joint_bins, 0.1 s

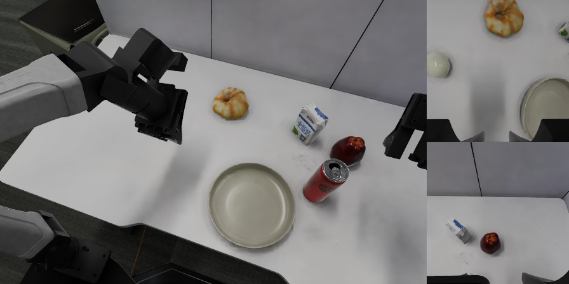R joints 0 71 72 -42 -1 1, 331 -301 251, 75 1 -66, 0 -100 -2, 74. L joints -26 86 71 -50 4 -25, 274 133 159, 36 -25 -90, -8 -97 24, 33. Camera 24 -37 669, 46 14 -88, 29 -96 0

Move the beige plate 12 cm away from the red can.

128 128 128 128 128 128 255 121 139 128 132 137 121 114
